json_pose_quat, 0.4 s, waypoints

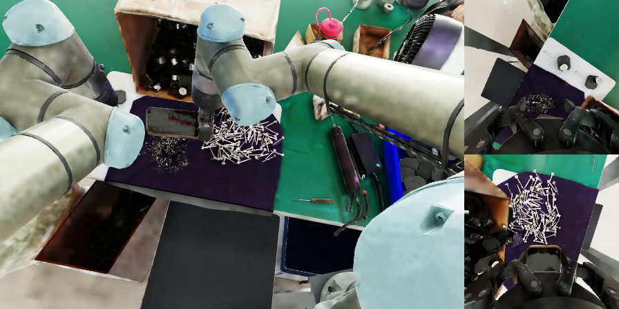R 471 -32 103, -1 11 -99, -98 18 3, 79. L 461 156 137, 3 -13 -99, 99 17 0, 88. Camera 81 19 747, 42 -15 -90, -18 -98 8
{"right": {"position": [0.471, -0.032, 0.103], "rotation": [0.032, -0.640, 0.766, 0.044], "gripper": 0.079}, "left": {"position": [0.461, 0.156, 0.137], "rotation": [0.052, 0.643, 0.763, -0.042], "gripper": 0.088}}

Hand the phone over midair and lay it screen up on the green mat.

{"right": {"position": [0.478, 0.055, 0.080], "rotation": [0.041, -0.765, 0.641, 0.054], "gripper": 0.038}, "left": {"rotation": [0.051, 0.644, 0.762, -0.043], "gripper": 0.087}}
